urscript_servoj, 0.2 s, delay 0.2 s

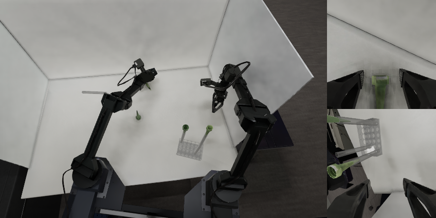R joints 0 26 -7 10 102 -74, 361 -256 200, -52 19 -83, 80 -22 -55, 51. L joints -20 60 -36 42 46 -86, 644 157 44, 56 30 -77, 59 -80 12, 54. Camera -107 -23 990, 48 3 -87, 9 -100 2
servoj([0.0024, 0.4501, -0.1166, 0.1828, 1.7744, -1.2916]) # right
rq_move(62) # right
servoj([-0.3548, 1.0462, -0.6334, 0.7414, 0.7943, -1.5040]) # left
rq_move(52) # left

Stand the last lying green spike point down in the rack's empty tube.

rq_move(59) # right
servoj([-0.3547, 1.0900, -0.6426, 0.7532, 0.7794, -1.5287]) # left
rq_move(50) # left
